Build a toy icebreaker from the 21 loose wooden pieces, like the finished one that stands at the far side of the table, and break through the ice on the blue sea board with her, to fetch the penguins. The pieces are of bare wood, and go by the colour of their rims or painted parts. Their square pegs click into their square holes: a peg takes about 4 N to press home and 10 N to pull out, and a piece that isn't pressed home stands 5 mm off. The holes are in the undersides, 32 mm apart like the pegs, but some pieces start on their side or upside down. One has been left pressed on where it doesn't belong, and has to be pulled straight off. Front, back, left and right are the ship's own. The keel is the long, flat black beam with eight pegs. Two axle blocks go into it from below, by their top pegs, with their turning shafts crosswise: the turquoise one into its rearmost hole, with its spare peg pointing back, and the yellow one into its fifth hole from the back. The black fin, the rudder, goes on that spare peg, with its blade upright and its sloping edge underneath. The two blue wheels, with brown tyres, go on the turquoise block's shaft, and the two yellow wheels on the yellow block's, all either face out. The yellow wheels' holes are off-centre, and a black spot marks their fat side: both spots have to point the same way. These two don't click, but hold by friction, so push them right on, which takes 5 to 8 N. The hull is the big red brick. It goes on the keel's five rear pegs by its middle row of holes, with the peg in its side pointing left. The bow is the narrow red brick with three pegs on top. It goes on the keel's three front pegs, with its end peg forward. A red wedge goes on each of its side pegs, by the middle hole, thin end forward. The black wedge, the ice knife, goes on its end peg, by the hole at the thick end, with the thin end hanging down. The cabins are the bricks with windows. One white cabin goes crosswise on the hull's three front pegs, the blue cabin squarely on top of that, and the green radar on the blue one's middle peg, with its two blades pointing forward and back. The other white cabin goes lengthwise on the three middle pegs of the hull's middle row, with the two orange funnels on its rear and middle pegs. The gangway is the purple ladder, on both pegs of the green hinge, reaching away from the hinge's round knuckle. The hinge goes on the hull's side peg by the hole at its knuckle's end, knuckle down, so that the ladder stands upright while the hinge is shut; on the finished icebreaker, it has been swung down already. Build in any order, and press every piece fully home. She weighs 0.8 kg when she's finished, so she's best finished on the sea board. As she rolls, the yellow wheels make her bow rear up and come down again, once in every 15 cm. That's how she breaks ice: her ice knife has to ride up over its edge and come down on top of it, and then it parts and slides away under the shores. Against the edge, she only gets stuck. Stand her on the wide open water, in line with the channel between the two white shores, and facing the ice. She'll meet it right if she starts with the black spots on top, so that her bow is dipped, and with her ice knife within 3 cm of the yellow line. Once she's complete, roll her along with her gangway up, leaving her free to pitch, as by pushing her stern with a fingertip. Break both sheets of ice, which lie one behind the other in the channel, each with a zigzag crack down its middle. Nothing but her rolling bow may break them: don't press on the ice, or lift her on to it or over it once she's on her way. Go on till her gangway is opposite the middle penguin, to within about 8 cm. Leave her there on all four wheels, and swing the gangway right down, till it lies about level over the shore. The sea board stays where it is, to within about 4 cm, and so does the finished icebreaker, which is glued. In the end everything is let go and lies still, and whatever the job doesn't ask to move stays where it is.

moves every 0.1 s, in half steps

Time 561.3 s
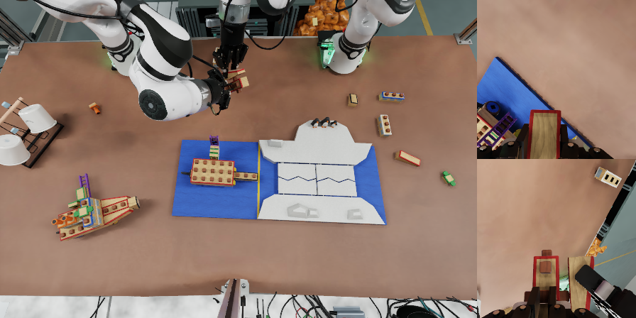C570 R488667377543566561469447579013e372583408 L487669390488594468576530558032e602567449

L494502501
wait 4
L504498503
L505498505500502500490
L506500501
L508502499
L511504495
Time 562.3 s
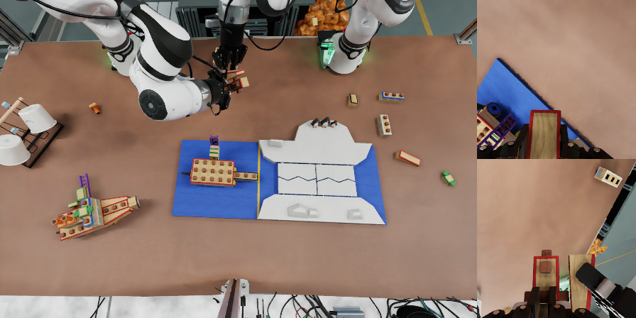C570 R488668377543566561470447579013e372583408 L486670390487594468575530558032e601567449

L511506493
L513508494
L513510494
L513510494
L513510496
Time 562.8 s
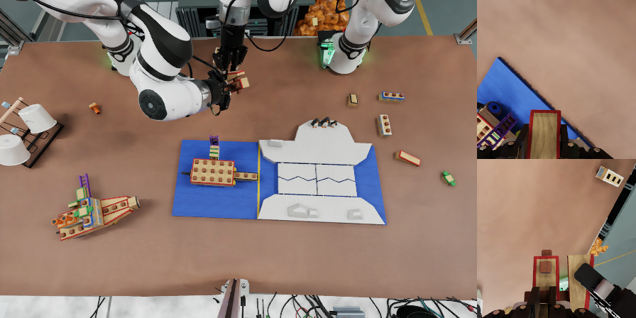C570 R489668377543567561470447579013e372583408 L486670389487594468575531558032e601567449

L513508496
L513508496
L513508496
L513508496
L513508496
L513508496
L513506496
